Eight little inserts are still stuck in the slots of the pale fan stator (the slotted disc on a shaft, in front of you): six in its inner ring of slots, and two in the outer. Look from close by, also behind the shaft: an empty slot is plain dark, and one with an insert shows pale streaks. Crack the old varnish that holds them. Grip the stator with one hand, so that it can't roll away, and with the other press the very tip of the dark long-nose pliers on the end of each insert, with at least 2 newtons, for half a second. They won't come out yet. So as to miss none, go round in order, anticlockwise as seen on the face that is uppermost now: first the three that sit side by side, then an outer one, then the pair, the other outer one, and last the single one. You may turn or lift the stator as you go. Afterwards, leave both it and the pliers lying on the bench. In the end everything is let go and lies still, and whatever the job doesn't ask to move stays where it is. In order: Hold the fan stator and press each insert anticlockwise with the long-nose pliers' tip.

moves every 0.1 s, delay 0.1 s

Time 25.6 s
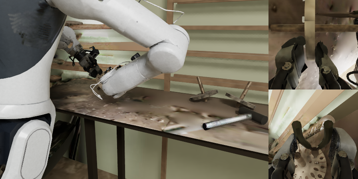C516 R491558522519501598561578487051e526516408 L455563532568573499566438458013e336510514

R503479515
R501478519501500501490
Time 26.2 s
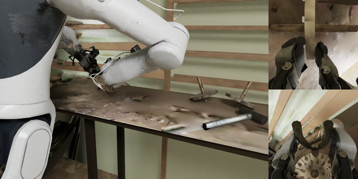C516 R490549530518501598560579488051e526515412 L455563532568573499566438458013e336510514

R497502502e495507500
R495503499e495508499
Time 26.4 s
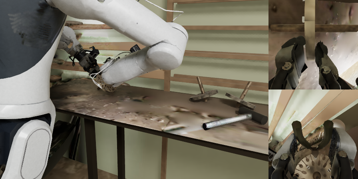C516 R490549531519500598561578488051e525516413 L455563532568573499566438458013e336510514

R496503498
R496503499
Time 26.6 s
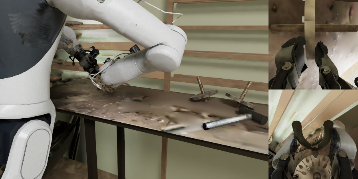C516 R489549531519500598561578488051e524517413 L455563532568573499566438458013e336510514

R496503499
R496503499
R496503499
R496503499
R496503500
R496503500
R496503499
R496503499
R497503499
R497503499
R496503499
R500500499
R503498498
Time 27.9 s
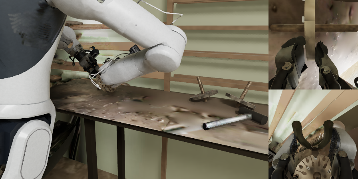C516 R489549531519500598561579488051e524517413 L455563532568573499566438458013e336510514

R500493493
R496488488
